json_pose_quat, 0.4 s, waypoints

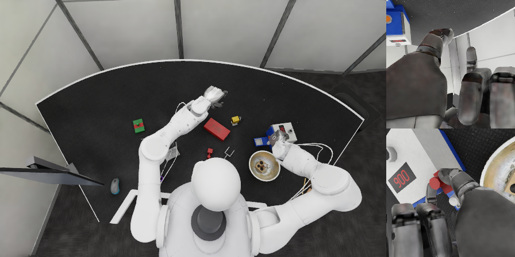R 464 -442 158, 25 -66 -71, -94 -35 0, 15, tips -48 -85 193, -46 -107 193, -28 -79 95, -8 -80 88, 11 -86 81. L 667 -85 272, 36 -41 -84, 84 -25 48, 30, tips -50 79 191, -48 119 191, -26 85 90, -5 87 85, 13 92 75. Camera 33 53 1293, 40 2 -92, 6 -100 0
{"right": {"position": [0.464, -0.442, 0.158], "rotation": [0.217, 0.760, -0.527, 0.313], "gripper": 0.015, "thumb": [-0.048, -0.085, 0.193], "index": [-0.046, -0.107, 0.193], "middle": [-0.028, -0.079, 0.095], "ring": [-0.008, -0.080, 0.088], "little": [0.011, -0.086, 0.081]}, "left": {"position": [0.667, -0.085, 0.272], "rotation": [0.282, 0.790, 0.544, 0.033], "gripper": 0.030, "thumb": [-0.050, 0.079, 0.191], "index": [-0.048, 0.119, 0.191], "middle": [-0.026, 0.085, 0.090], "ring": [-0.005, 0.087, 0.085], "little": [0.013, 0.092, 0.075]}}

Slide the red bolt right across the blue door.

{"right": {"position": [0.480, -0.439, 0.158], "rotation": [0.218, 0.760, -0.527, 0.312], "gripper": 0.002}, "left": {"gripper": 0.032, "thumb": [-0.049, 0.080, 0.190], "index": [-0.048, 0.118, 0.191]}}
